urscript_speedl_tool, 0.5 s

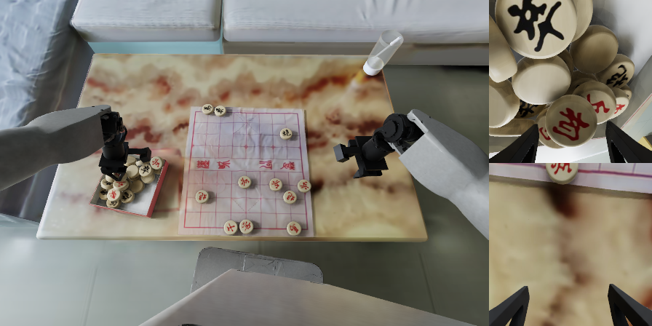R 335 683 268, -14 99 -5, -9 4 100, 67. L -413 754 273, -21 92 -34, 15 -31 -94, 56. Base. Head 8 68. Camera 822, 0 93 38, 100 0 0

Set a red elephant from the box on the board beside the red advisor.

speedl(in_tool([0.000, 0.000, 0.000, 0.00, 0.00, 0.00]), a=5) # right
rq_move(62) # right
speedl(in_tool([-0.001, -0.001, 0.027, 0.00, 0.00, 0.00]), a=5) # left
rq_move(96) # left
set_base([0.000, 0.000, 0.000])
set_head([0.00, 0.00])
